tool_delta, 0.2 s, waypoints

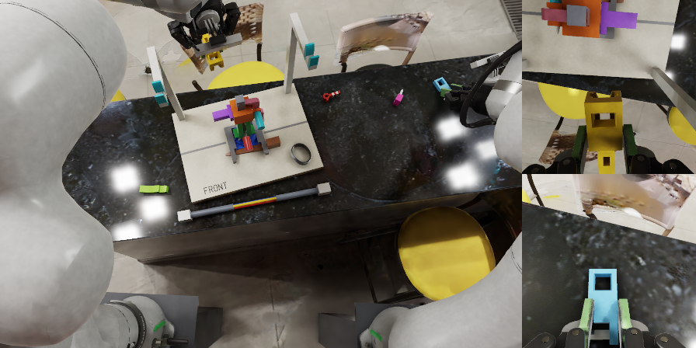R 515 899 550, -29 71 64, 91 0 41, 21. L -114 636 495, -1 100 1, -93 -1 -37, 30. Camera 917, -1 95 32, 100 1 0

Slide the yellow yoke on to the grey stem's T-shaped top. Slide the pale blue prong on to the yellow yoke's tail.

R500500500500500501479 L523471535501501509470
